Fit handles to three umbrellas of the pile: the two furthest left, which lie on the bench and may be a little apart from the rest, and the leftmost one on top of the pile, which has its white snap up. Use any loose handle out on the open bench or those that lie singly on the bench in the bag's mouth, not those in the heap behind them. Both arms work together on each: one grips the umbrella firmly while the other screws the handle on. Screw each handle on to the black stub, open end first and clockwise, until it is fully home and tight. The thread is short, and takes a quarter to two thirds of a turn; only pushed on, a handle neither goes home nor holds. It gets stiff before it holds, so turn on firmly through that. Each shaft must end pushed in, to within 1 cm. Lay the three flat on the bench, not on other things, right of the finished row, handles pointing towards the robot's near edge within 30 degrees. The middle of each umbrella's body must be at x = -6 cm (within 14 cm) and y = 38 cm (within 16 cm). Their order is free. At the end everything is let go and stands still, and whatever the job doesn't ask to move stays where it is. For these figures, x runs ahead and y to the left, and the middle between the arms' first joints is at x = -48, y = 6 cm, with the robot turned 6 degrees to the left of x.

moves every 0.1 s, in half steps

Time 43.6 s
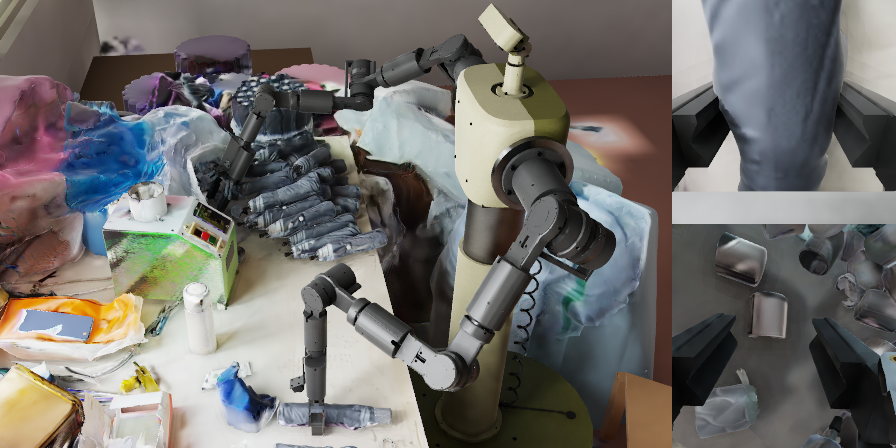C534 R407817734455588485442484580050e515741761 L488827538500600501499499600055e547752502

R487530492 L500466500500500500520
R489524493 L500442502500500500515
R487522492 L500422500
R489522495 L498426500
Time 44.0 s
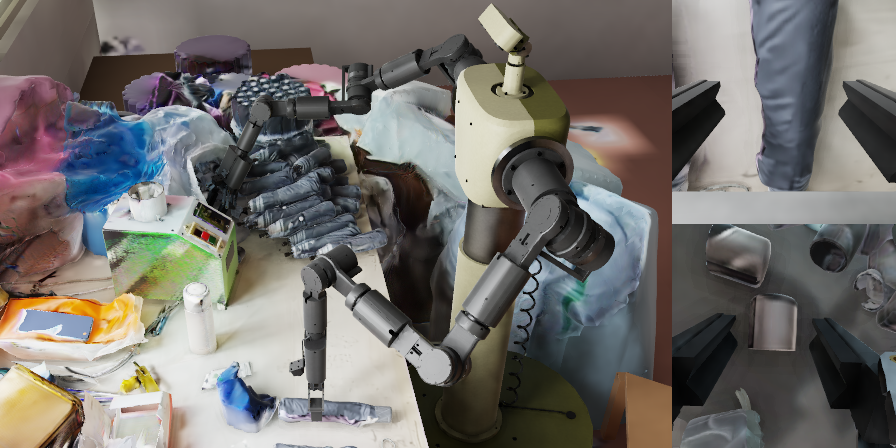C534 R405823732455588483442486580050e513741756 L488814538500600501499499600071e544748501

R491520495 L500436500
R492514495 L500460500
R494508495 L498484500
R498504500 L500494500
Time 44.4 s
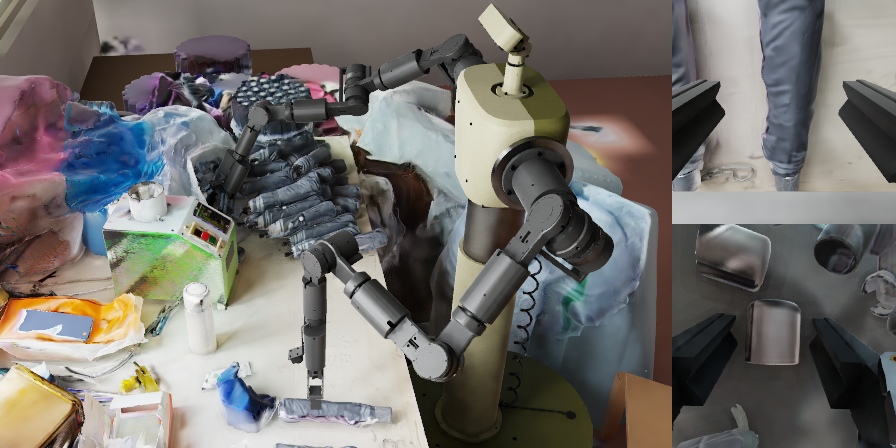C534 R403825731455588483442486580050e512740753 L488807538500600501499499600071e542745501

hold
hold
hold
R500498500500500500495
R500500500498500500495
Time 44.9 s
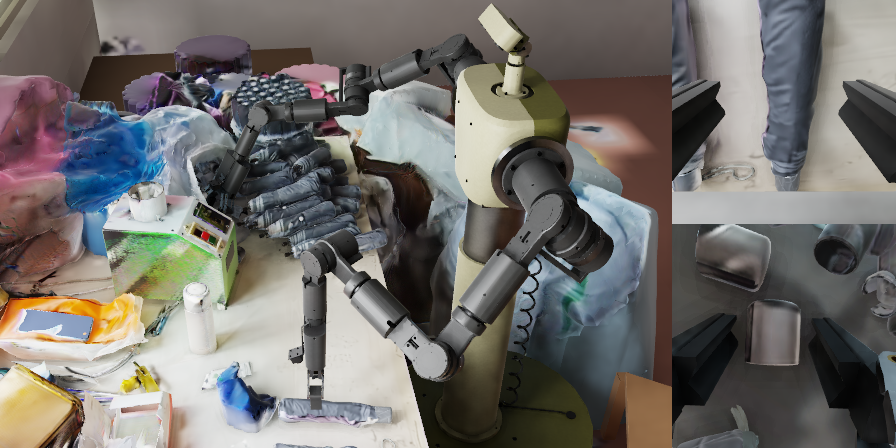C534 R403825732455588483442486580047e511740752 L488807538500600501499499600071e542745501

R500500500498500500492
R500500500500500500492
R500500500500500500492
R500500500500500500492
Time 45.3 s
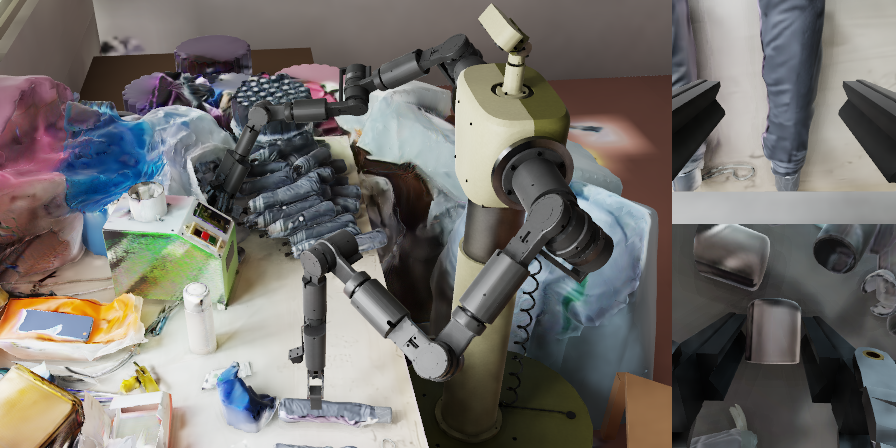C534 R403826732455588483442486580036e511740752 L488807538500600501499499600071e542745501

R500500498500500500492
R500500500500500500495
R500500500500500500495
R506488503500500500506 L498492516506500503500
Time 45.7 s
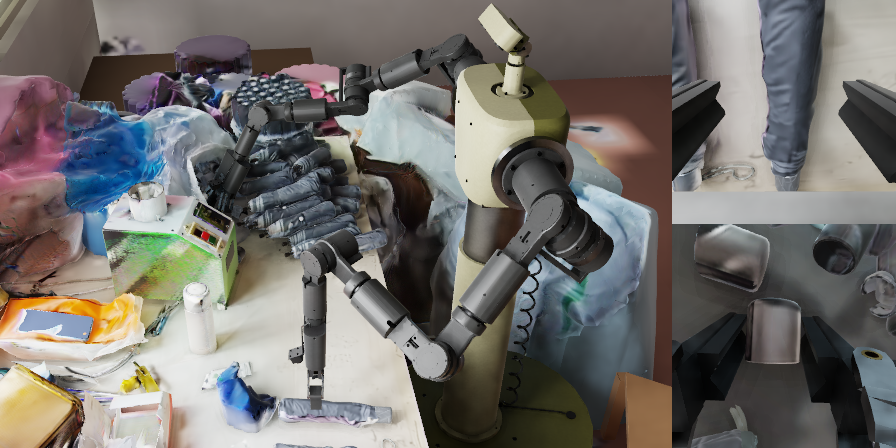C534 R403825731455588483442486580036e512740754 L488806538500600501499499600071e542745501

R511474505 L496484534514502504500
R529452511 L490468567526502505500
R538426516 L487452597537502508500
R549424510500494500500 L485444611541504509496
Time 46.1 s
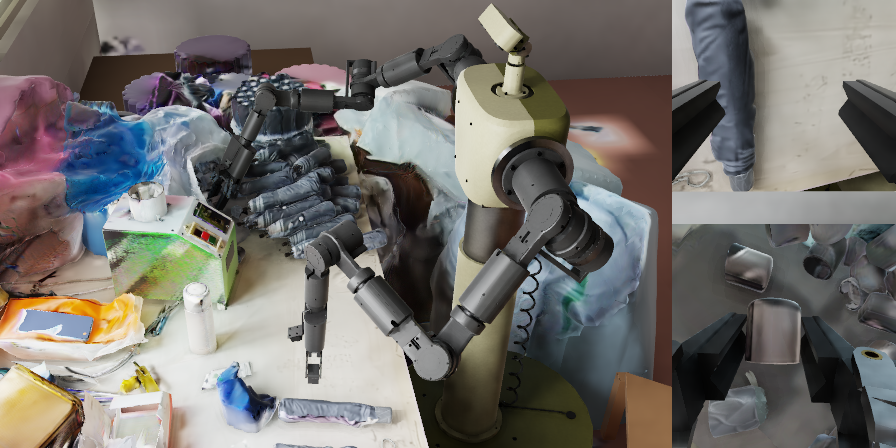C534 R409811733455587482441486580035e517742764 L486798554495597523501477597071e543747503

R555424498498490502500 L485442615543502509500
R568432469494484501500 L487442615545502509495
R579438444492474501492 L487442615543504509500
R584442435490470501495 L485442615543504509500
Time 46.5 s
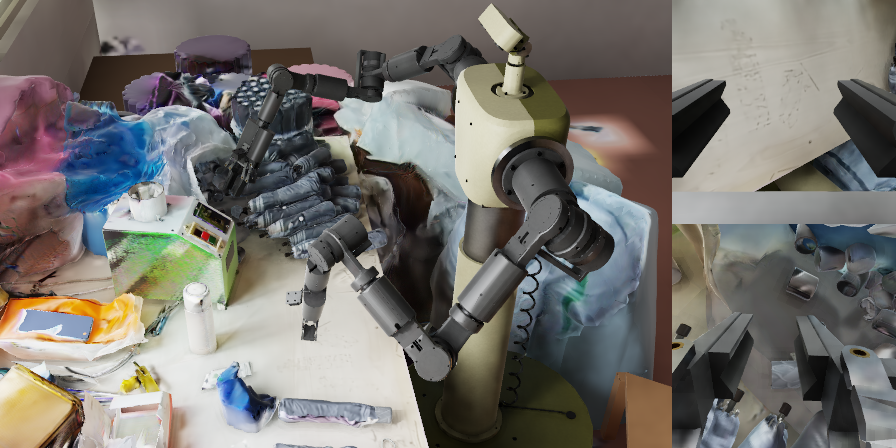C534 R424796724457586471430489570026e523741775 L483785580490584554506447584066e544751507

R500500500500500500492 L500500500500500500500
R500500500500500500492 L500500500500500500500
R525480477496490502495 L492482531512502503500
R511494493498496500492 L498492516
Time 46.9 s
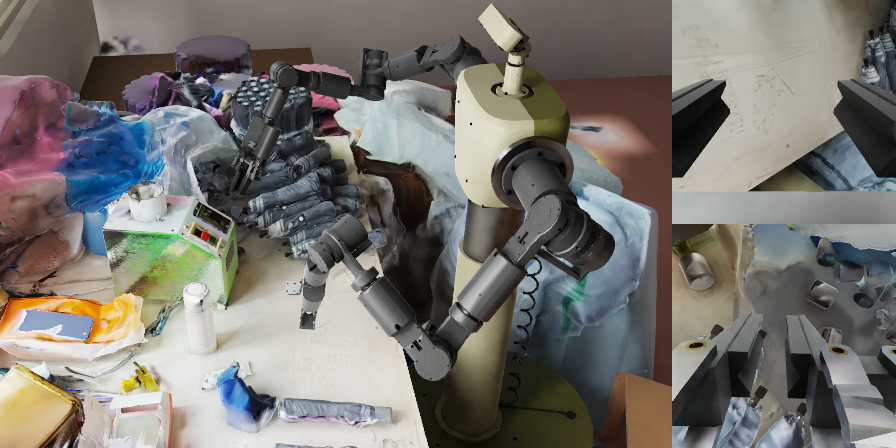C534 R427795721458585468427490568016e524741777 L482783584489581558507443582066e544752509

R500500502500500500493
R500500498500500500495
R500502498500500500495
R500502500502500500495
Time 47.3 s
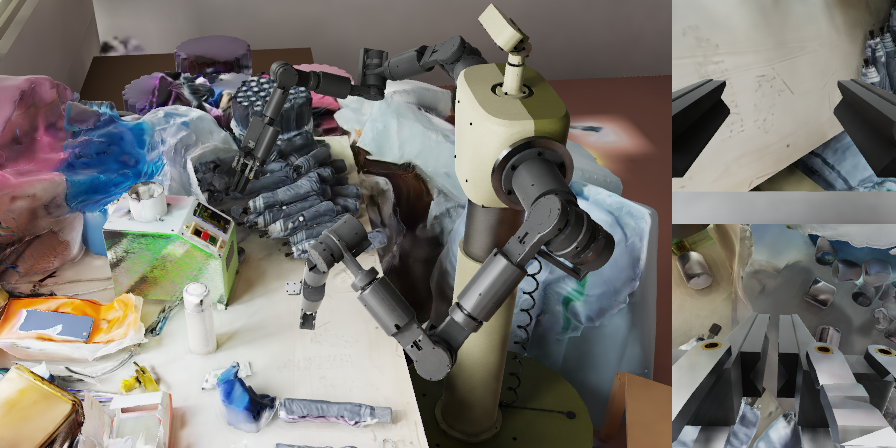C534 R427795722458585468428490568004e524741777 L482783584489581558507443582066e544752509

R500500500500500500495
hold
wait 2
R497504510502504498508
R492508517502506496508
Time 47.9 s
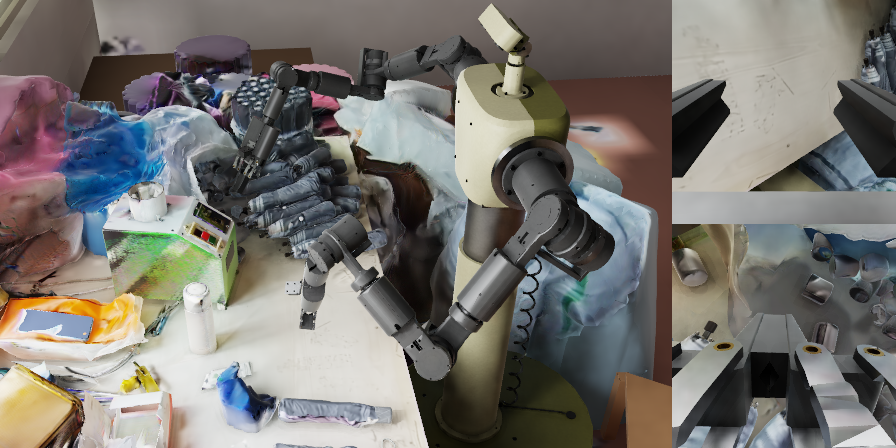C534 R426795724458586469429490570002e524741777 L482783584489581558507443582066e544752509

R484516534503512492525
R477520548505518491522
R472520553507520491535
R470522555507522489524
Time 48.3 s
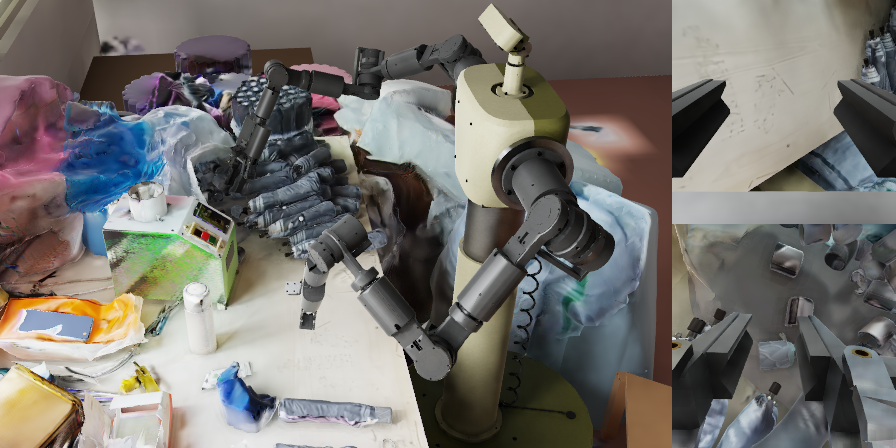C534 R421800734461590479438492578036e520739773 L482783584489581558507443582066e544752509

R473528539505516491524
R475534521503510494512
R481532508500506498507
R488526497
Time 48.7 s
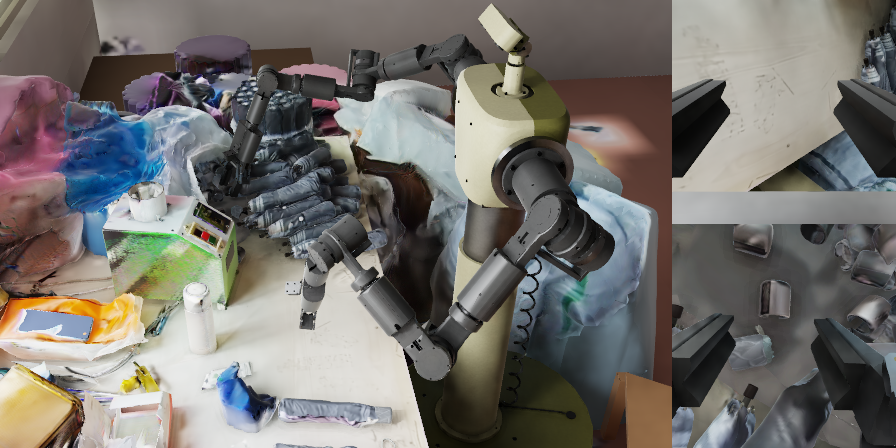C534 R417807739463591483444493583052e516737768 L482783584489581558507443582066e544752509

R494512497
hold
hold
hold
R496512498
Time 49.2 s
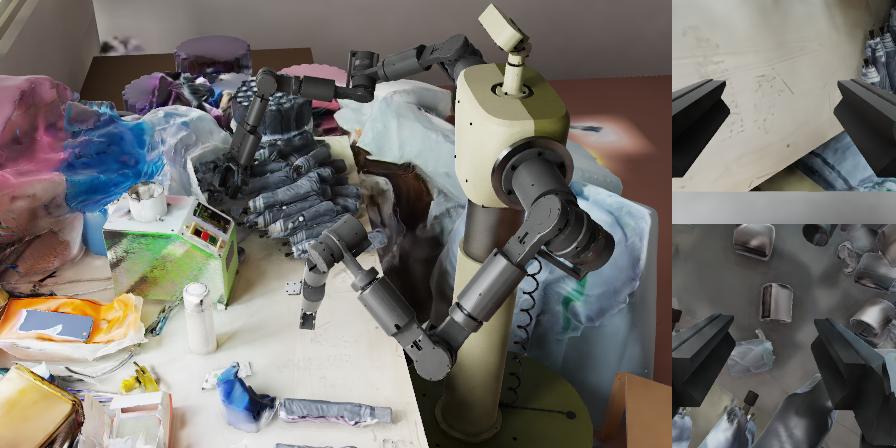C534 R416808738463591483444493583052e516738767 L482783584489581558507443582066e544752509

R491522495502500502500
R481540488504498502500
R474556485506498503500
R479546486
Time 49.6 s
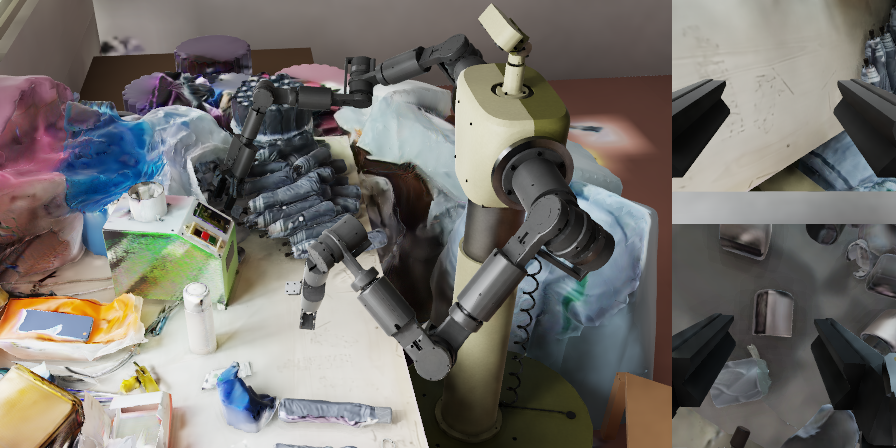C534 R412817736462591485443489582052e514739761 L482783584489581558507443582066e544752509

R487532490
R489526495
R489524495
R489522493
